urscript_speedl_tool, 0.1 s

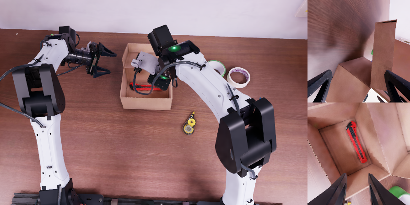R 9 644 418, -23 91 33, 40 -23 89, 33. L -179 724 542, 84 52 16, 42 -81 41, 79. Camera 802, 0 89 45, 100 0 0

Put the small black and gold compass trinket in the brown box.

speedl(in_tool([-0.072, -0.027, -0.033, -0.08, -0.13, 0.69]), a=5) # right
rq_move(156) # right
speedl(in_tool([0.052, 0.002, 0.033, -0.36, -0.11, -0.12]), a=5) # left
rq_move(37) # left
